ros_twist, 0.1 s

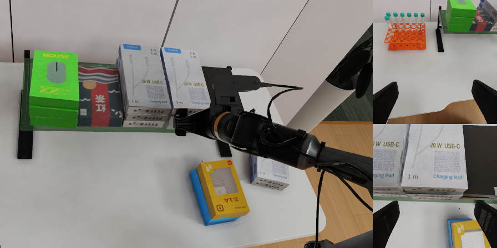R 338 -152 226, 67 -3 -74, -4 -100 1, 99. L 101 293 267, 84 -13 -53, -12 -99 6, 100. Camera -110 200 859, 52 -38 -76, -25 -92 29

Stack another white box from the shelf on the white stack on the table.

right_twist: {linear: {x: 0.002, y: -0.010, z: -0.027}, angular: {x: 0.00, y: 0.01, z: 0.06}}
right_gripper: {position: 0.100}
left_twist: {linear: {x: 0.000, y: 0.000, z: 0.000}, angular: {x: 0.00, y: 0.00, z: 0.00}}
left_gripper: {position: 0.100}
